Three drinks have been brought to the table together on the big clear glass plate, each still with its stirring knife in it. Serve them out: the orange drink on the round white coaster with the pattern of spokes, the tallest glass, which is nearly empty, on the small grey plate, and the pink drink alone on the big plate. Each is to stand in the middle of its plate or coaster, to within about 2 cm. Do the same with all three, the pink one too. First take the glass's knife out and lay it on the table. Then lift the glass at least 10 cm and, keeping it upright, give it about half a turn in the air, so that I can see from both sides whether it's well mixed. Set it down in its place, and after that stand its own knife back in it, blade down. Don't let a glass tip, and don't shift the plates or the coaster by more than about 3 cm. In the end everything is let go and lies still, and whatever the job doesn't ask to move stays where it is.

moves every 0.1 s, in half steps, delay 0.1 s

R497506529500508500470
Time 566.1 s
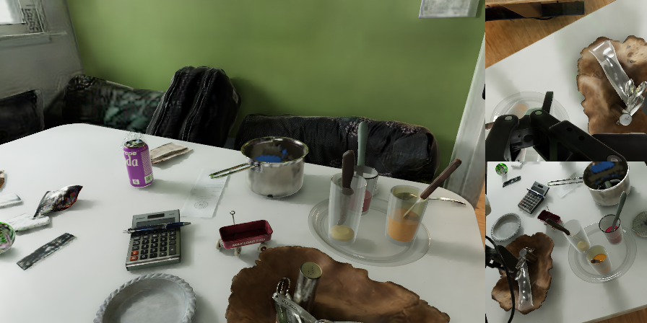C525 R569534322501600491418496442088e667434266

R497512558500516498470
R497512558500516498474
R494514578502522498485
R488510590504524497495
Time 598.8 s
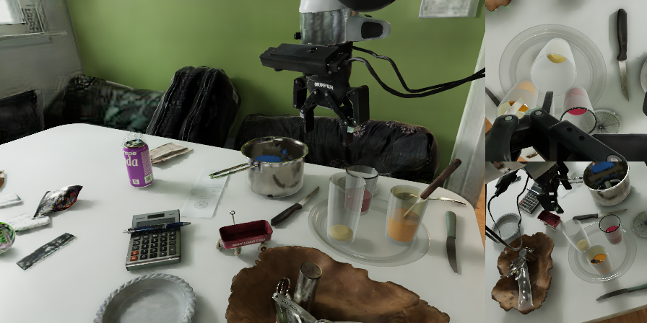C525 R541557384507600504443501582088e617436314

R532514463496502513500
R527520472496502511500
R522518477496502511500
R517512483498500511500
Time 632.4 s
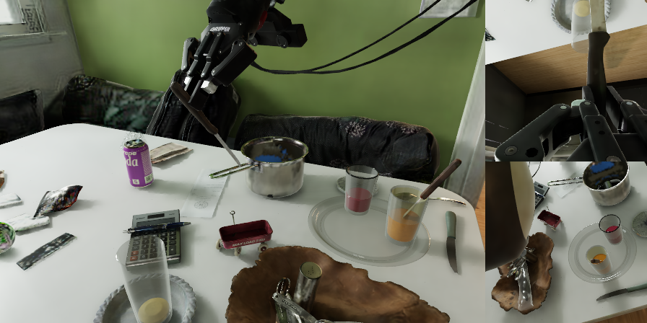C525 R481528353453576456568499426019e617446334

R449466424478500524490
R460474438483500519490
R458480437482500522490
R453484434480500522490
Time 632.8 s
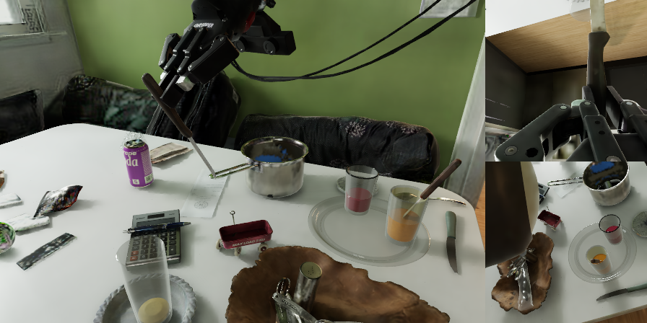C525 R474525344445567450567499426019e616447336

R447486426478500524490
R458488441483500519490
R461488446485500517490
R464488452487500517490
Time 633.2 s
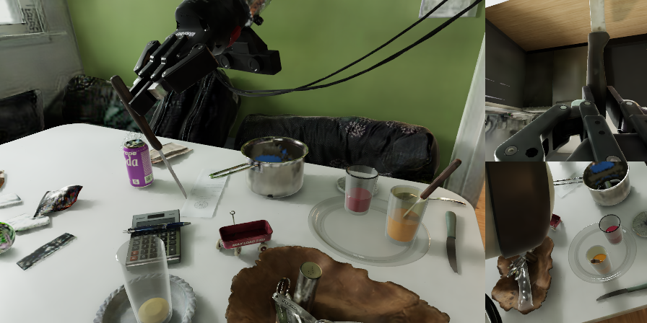C525 R467525337439558445567499425019e614450339

R464486452489500516490
R467486453488500514490
R472486460490500512490
R477482466492500512490
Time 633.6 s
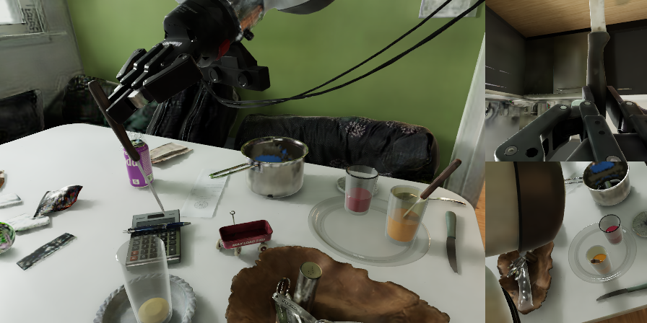C525 R463525332436551443566499425019e613453342

R480480471494500509490
R481478473496500509490
R481476473496498509490
R478476472496498509490
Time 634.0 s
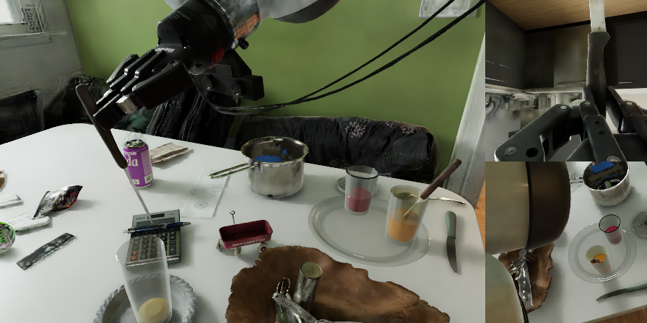C525 R461525329435549442566499425019e612455343

R481476475496500509490
R484476481497500507490
R487476484497500507490
R492476487497498507490
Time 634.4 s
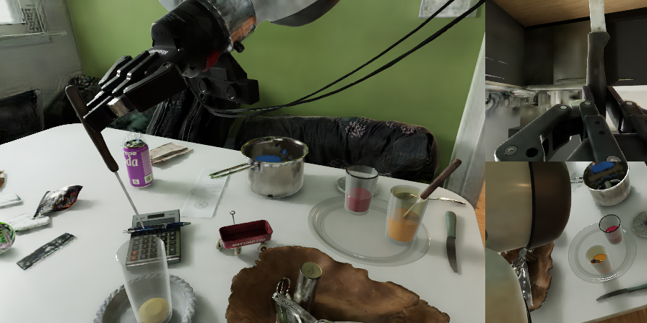C525 R459525328434547442566499425019e611456343

R492476487
R492478487
R494480489
R497488493
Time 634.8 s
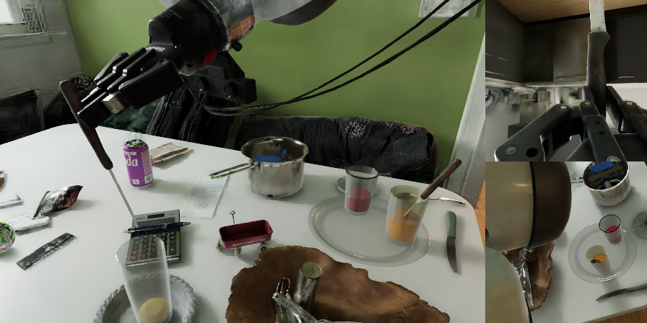C525 R458523327433545441566500425019e611456343

R499494496
hold
hold
hold
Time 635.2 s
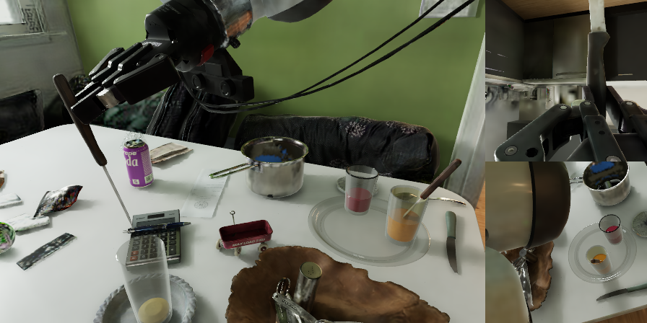C525 R458522326433544441566500425019e611457344

R502526502
R500552502
R501580504
R499602504
R498588502
R498590500
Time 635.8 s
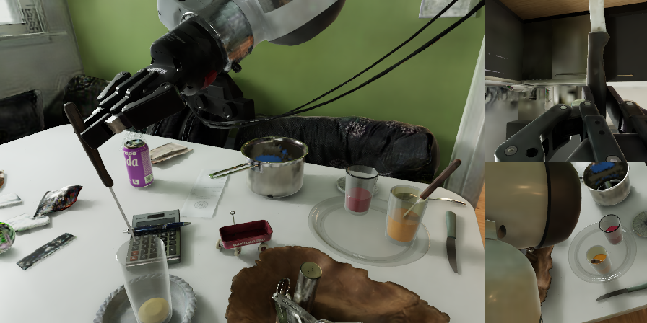C525 R458533327433543440567499426019e609461347

R498590500
R498570502
R498574502
R498572502
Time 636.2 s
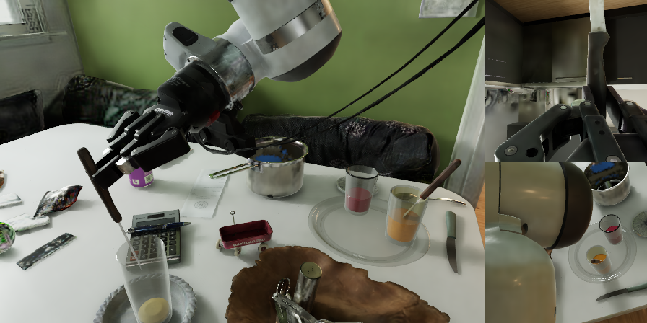C525 R458544326433543439567499425019e607468350

R496566503506502497490
R496564503506500497490
R496556503
R495548505
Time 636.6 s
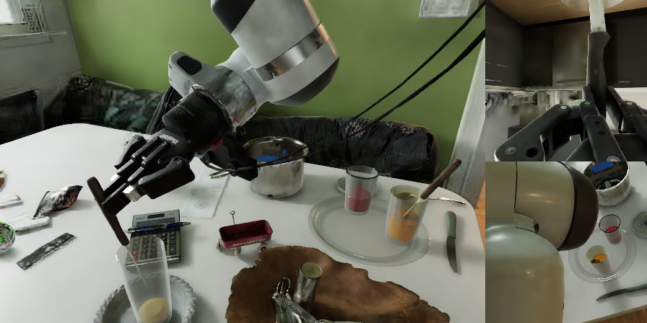C525 R459552326433543440566498425019e605472352

R495542505
R495536505
R497532505
R497532505506500499490
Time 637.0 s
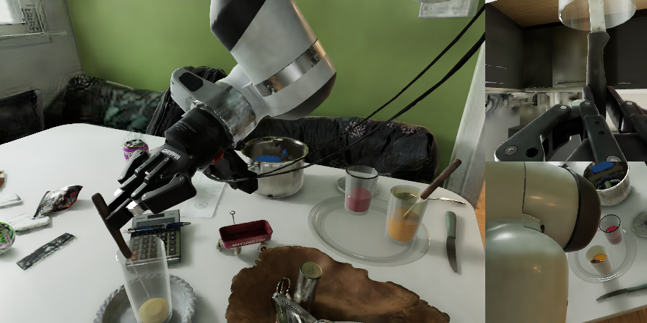C525 R459557326433543440566498425019e604475353

R497532505506500497490
R496532503506500497490
R496528503506498497490
R496522503506498499490
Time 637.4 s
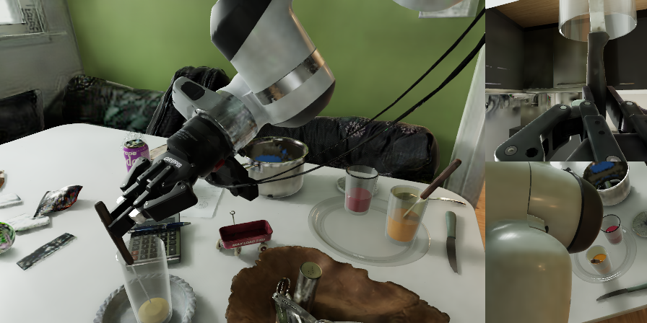C525 R459560327432543440566498425019e604476354

R496516503506498499490
R496512503507498497531
R498512502507498497531
R498512502507498497530
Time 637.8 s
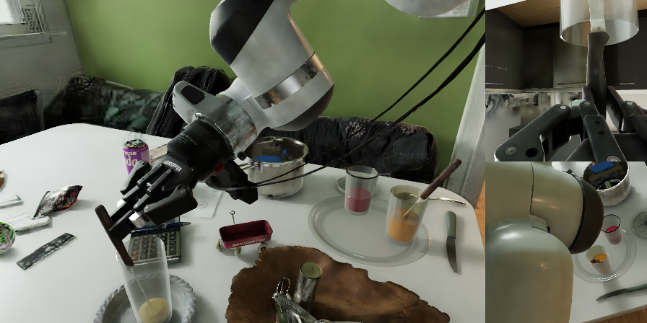C525 R458560327432543440566499425029e603477354

R500510502506500497520
R500508502504500497510
R502504502
hold
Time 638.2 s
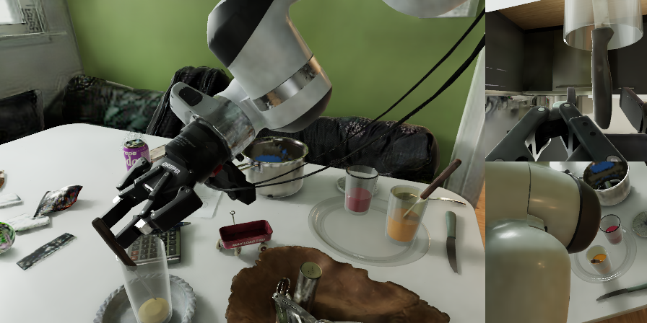C525 R458562327433544441567501425050e603477353

hold
hold
hold
hold
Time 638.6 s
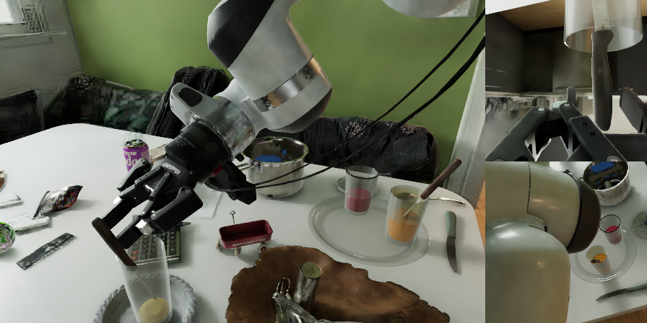C525 R458562327433545441566500425050e603477353

hold
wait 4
R514478512
R526458521
R543440535506508491500
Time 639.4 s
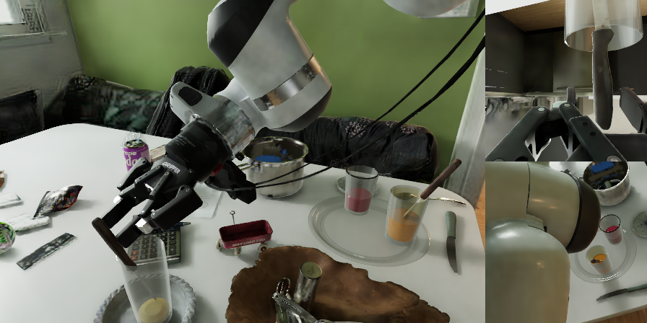C525 R458561328433545442566500425050e604475353

R560428539511514484500
R581426540517520472500
R595430539524526465500
R605444537525528461508
